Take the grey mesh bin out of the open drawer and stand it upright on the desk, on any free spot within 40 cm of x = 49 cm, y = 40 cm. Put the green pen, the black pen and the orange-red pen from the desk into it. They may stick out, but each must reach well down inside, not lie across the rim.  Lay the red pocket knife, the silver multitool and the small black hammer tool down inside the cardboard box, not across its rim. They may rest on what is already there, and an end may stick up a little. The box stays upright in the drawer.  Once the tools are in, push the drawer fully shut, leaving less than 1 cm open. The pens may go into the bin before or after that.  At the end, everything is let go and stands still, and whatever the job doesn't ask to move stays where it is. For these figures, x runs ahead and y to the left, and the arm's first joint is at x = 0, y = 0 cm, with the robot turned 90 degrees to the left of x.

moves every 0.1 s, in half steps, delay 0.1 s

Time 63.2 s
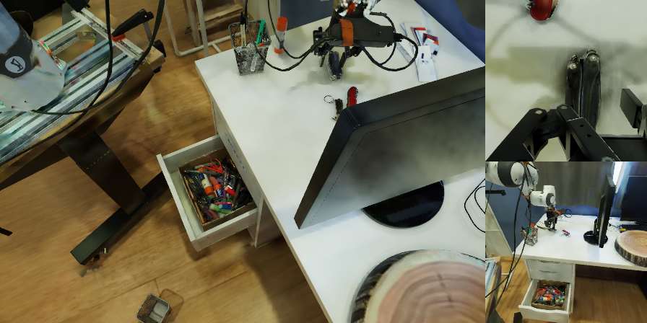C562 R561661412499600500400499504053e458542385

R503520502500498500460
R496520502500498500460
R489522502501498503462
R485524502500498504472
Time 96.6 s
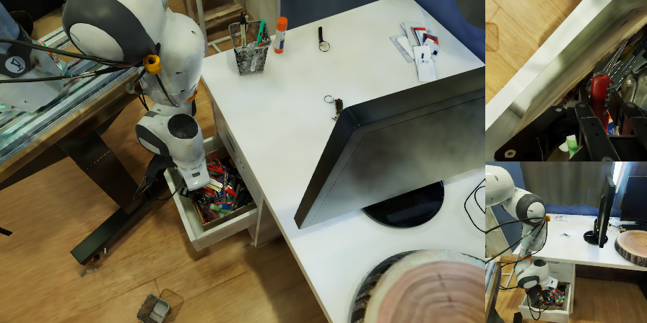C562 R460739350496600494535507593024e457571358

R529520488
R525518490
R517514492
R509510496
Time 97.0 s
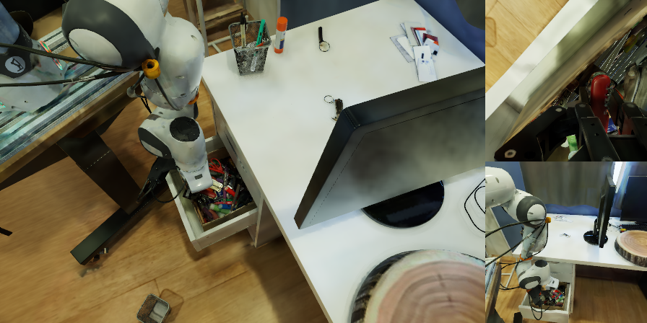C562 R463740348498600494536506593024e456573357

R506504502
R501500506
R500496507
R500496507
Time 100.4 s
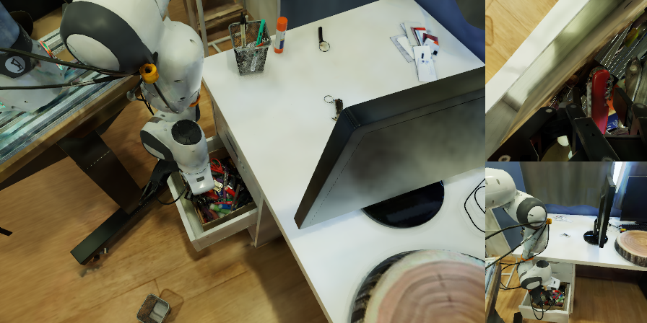C562 R464740348498600495536505593038e456571356

R500318512
R496290514
R491274518
R486270522502512501500
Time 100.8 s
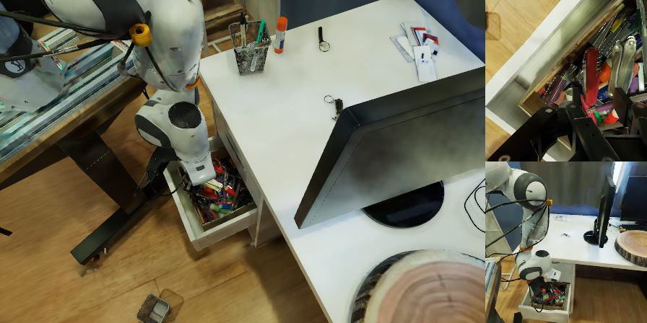C562 R467720348499600495536505593038e457552356

R479268525501524503500
R478270527502536504500
R480272528501540503500
R492274531502544501500
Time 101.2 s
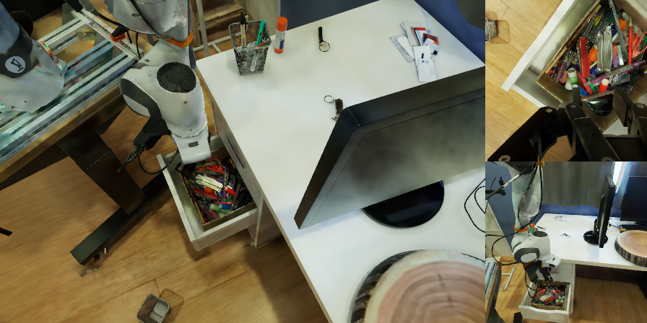C562 R468691349498600496547504588038e451523360

R504278531502546501500
R534290536501550498508
R562304544502554497508
R598338558503556495505
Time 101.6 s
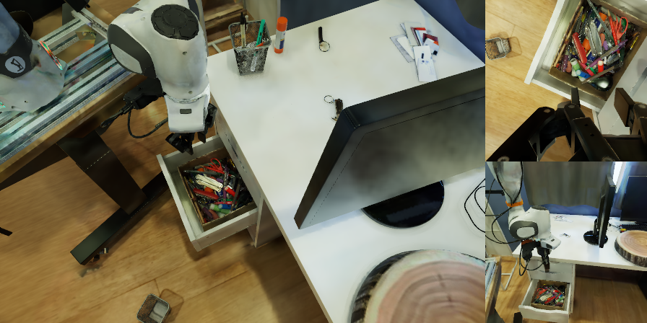C562 R472662350496600496567506574044e435498372

R623370564503556495500
R649414557503552495500
R667446547502548497500
R681474539501546498500
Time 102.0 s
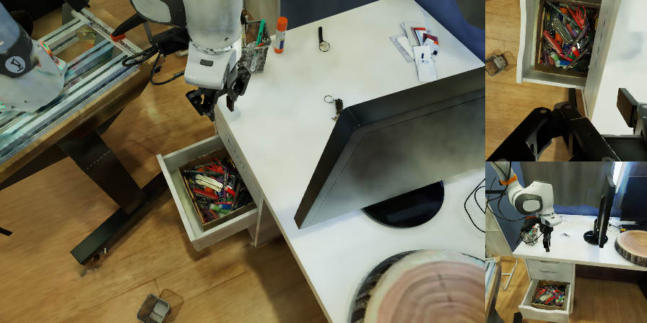C562 R490642359498600499585502552046e423488382

R691492536497544501500
R696506539497542501500
R700512544497542501500
R704516549498542499500
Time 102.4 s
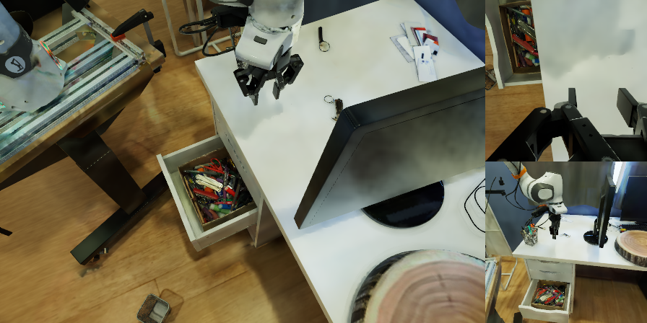C562 R515637364498600500595502530046e431495387

R706516553498542499500
R699520553499542497500
R693526551501540498500
R662542546502536497500
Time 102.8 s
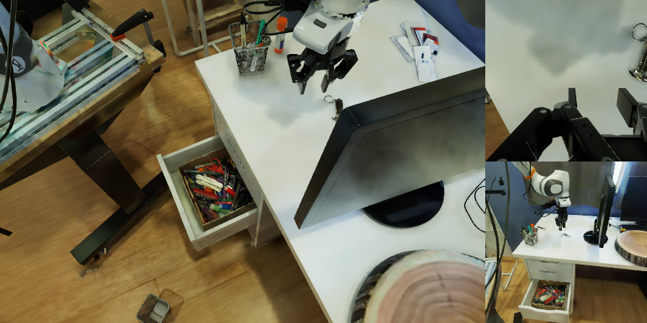C562 R541636369498600499600502508046e443509391

R637554537502532497500
R595560530504524498500
R564556526504516498500
R543540525506508499500
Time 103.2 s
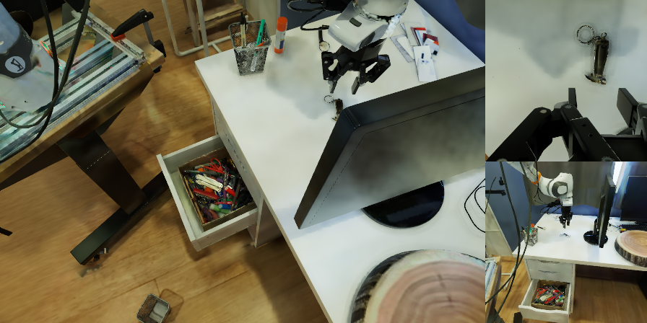C562 R558642372499600497600501492046e452524392

R531522527507504497500
R522508528508502498500
R518502528508500498500
R513500527508500498500
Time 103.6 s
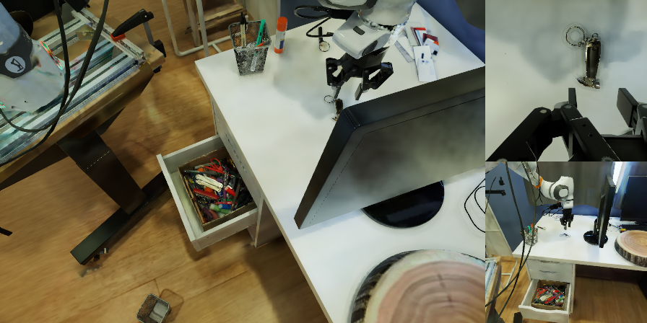C562 R560645371499600496599501489046e454529392

R513504527508500498500
R509506523507498497500
R506508516
R504506509
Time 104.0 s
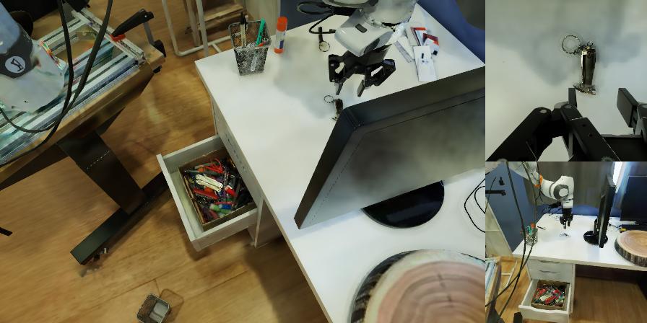C562 R562645374499600499599500488046e454530392

R501502506
hold
hold
hold
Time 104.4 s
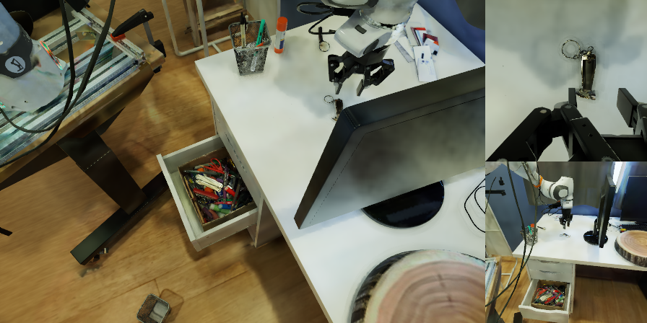C562 R562646375499600500599501489046e454531392

hold
hold
R499514502
R500528504
R498546506
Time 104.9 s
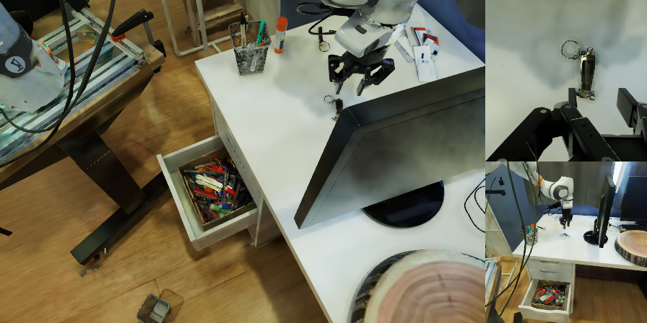C562 R562646375500600500599500490046e454531392

R497560505
R499564502
R501562498
R505552496
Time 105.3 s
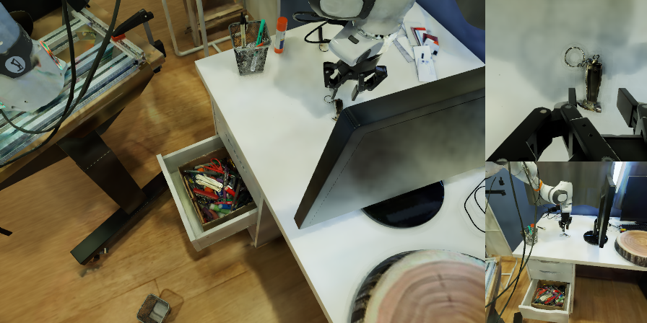C562 R561654376500600500599500489046e455534392

R508542498
R508534498
R510530499
R510528499
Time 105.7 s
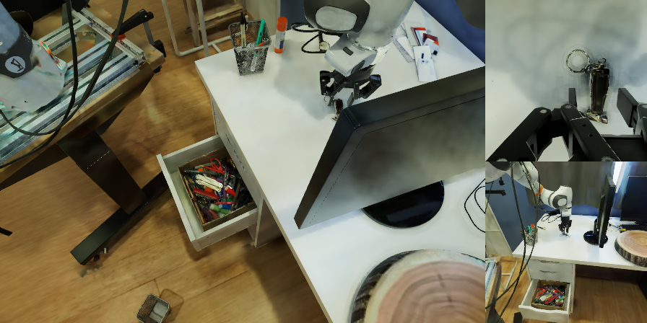C562 R560660376499600500599501489046e456538392

R508528498
R508526498
R508522498
R508518498
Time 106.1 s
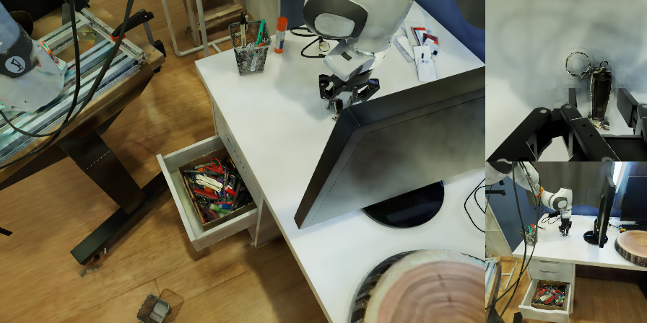C562 R561663376499600500599501489046e457540391

R507512500
R507510500
R506508499
R506506499
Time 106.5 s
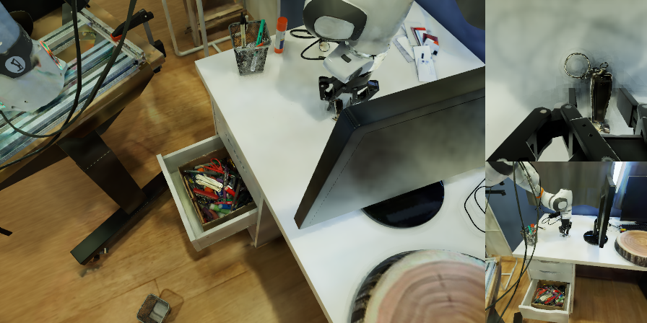C562 R561664376500600500599500489046e457541391

R506506499
R506506499
R503506499
R502504501
hold
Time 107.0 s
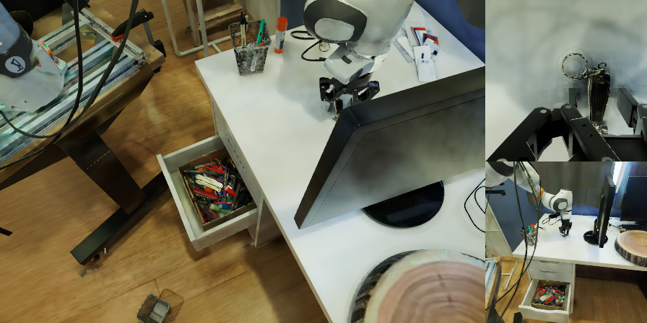C562 R562665376500600500599500490046e457542391

hold
hold
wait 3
R498498499499502502460
R498498499499502502460
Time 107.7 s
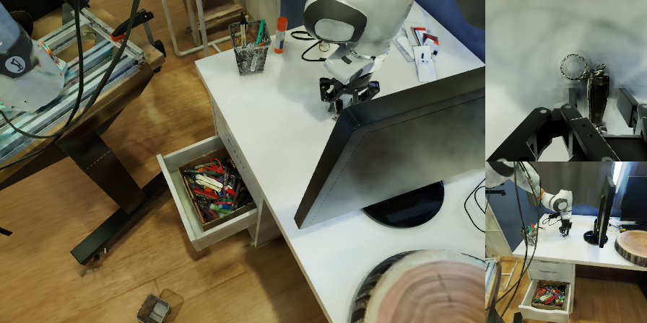C562 R562665376500600500599500490044e457543391

R498498499499502502460
R497500498499502502469
R497502498499502502479
R495502497499500502485
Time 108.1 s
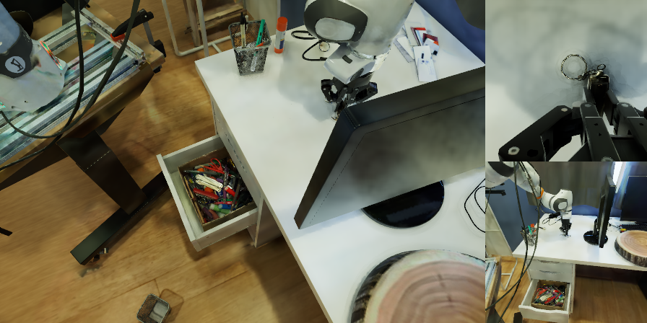C562 R562664376501600500599499490016e457543391

R495502497499500502485
R497502498499500502485
R497502498
R497502498
R497502498
R497502498
R497502498
R497502498
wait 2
